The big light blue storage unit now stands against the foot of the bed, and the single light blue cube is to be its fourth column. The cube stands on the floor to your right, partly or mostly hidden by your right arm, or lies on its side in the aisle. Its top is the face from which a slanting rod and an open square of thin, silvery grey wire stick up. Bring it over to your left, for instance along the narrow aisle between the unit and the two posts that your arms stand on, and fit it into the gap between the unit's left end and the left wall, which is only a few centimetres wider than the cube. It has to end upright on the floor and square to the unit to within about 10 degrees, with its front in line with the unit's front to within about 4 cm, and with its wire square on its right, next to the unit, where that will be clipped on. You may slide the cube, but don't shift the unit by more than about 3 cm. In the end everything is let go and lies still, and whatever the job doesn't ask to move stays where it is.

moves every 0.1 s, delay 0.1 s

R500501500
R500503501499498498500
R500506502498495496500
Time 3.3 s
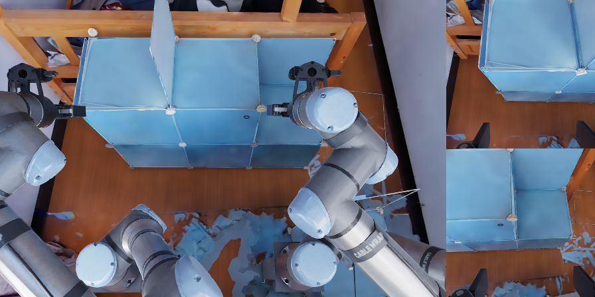C568 R545686354500588548600500499088 L395687353500588547600499503087

R501510504496491493500
R501515505494487490500
R502519507492483487500
R503523508491479485500
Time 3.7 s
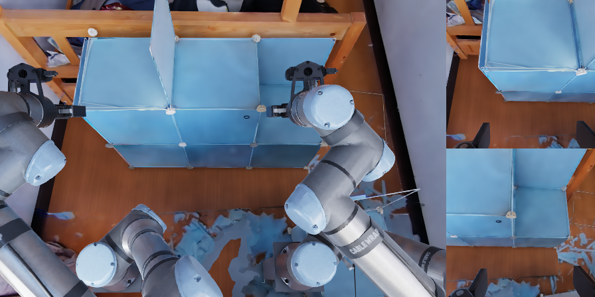C568 R545688355502589546600495505088 L395687353500588547600499503087

R504526509489476484500
R505530510487473483500
R506533511486470483500
R507536511484468483500
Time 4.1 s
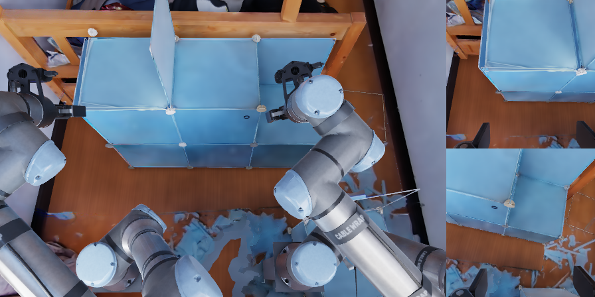C568 R546694357506592539595484525088 L395687353500588547600499503087

R508538511483466483500
R510539511482465485500
R511540511481464486500
R512540510480464488500
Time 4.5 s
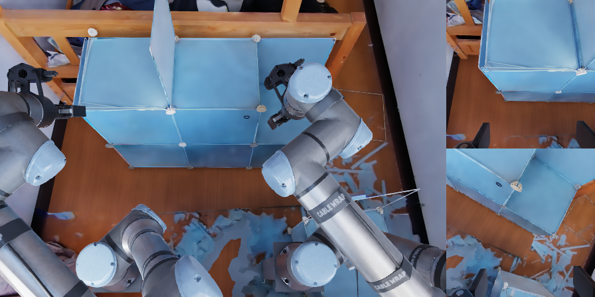C568 R548703360510596528582476552088 L395687353500588547600499503087

R513540510480464490500
R513539509480465492500
R514538508481466494500
R514536506482468495500
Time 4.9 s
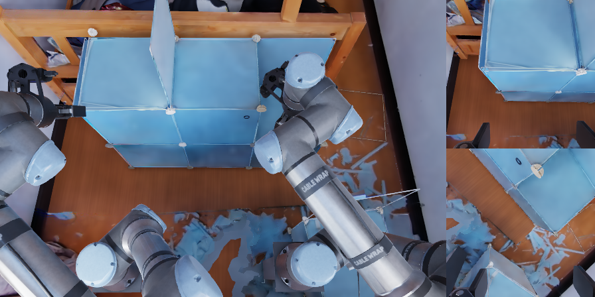C568 R551713362513598515560481578088 L395687353500588547600499503087

R513534505483470497500
R513531504484473498500
R511528504486476499500
R510524503488480500500
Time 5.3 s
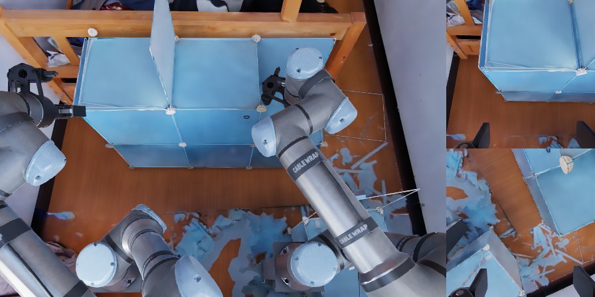C568 R554721363514599504538491592088 L395687353500588547600499503087

R508519502491484501500
R506513502493488501500
R504508501496493501500
R502505501498496500500
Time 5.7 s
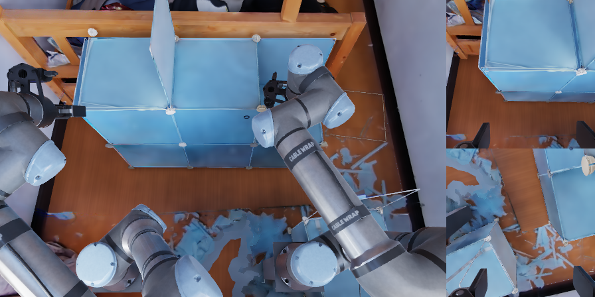C568 R556726364513599497524500597088 L395687353500588547600499503087

R501502501
hold
hold
hold
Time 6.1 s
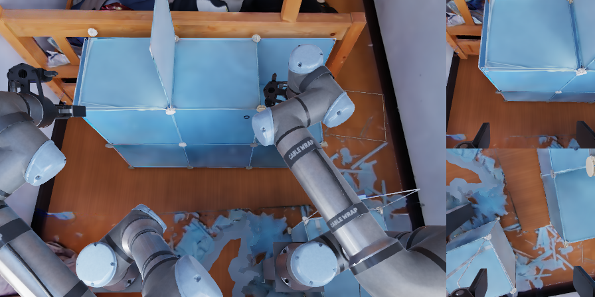C568 R557727364513599496522501598088 L395687353500588547600499503087

R502501501
R509503501499499501500
R521507501499498502500
R535512501498497502500
R550518499498495503500
R564523497498494504500
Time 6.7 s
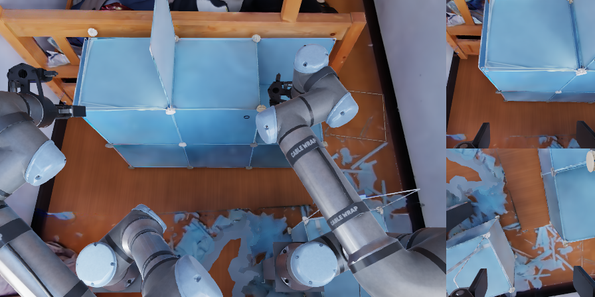C568 R561728364512599496520502598088 L395687353500588547600499503087

R576528492498493504500
R587532486498492505500
R595535479499491505500
R601537471499490506500
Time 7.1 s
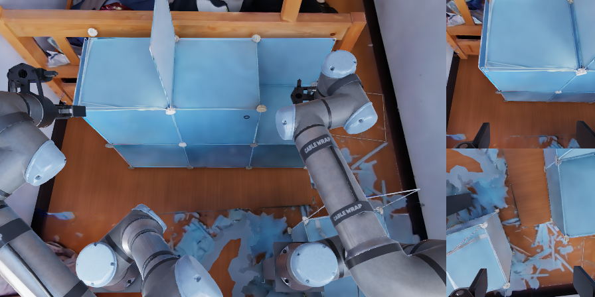C568 R578735363510599495514504599088 L395687353500588547600499503087

R604538462500490506500
R605539453500489506500
R603539445501489505500
R598539437501489505500
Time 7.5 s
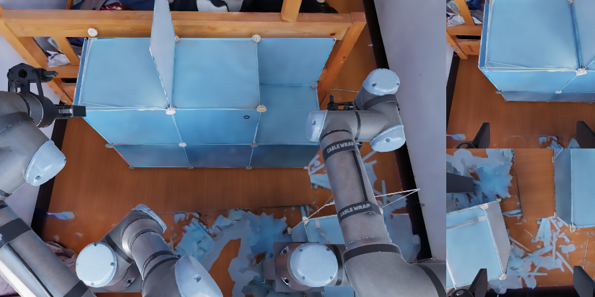C568 R603743355505600495505505600088 L395687353500588547600499503087

R591537432502489504500
R583536428502490504500
R573533427503490503500
R563530429503491503500
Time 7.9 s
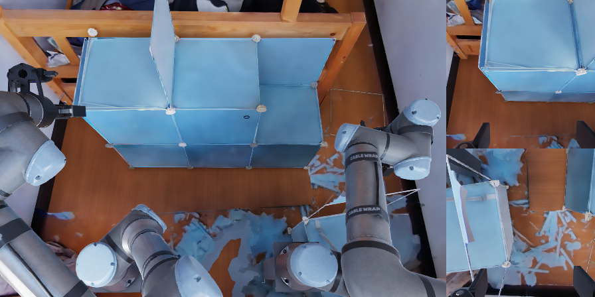C568 R628753338502600497495503600088 L395687353500588547600499503087

R552527434503492502500
R542523441502493501500
R531518451502495501500
R521513464501496501500
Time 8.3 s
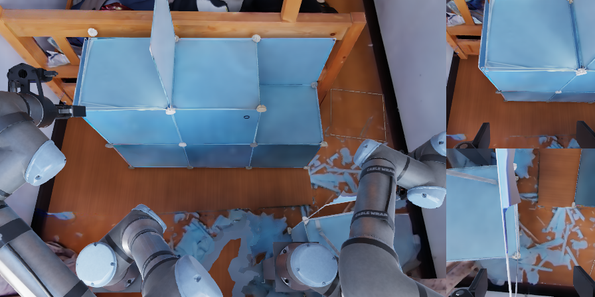C568 R640759324501600499489501599088 L395687353500588547600499503087

R513508476
R507505486
R503503493
R501502496
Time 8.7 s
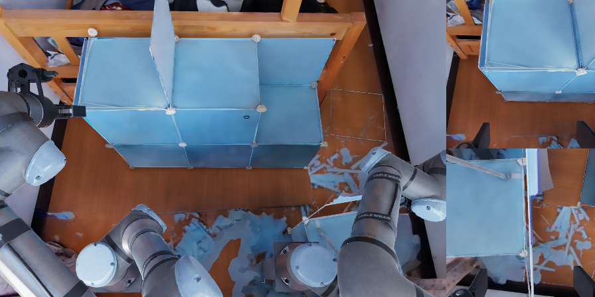C568 R644761317500600500486500599088 L395687353500588547600499503087

R500501498
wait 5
R499513503
R498541507500499500500
R495567508500498500500
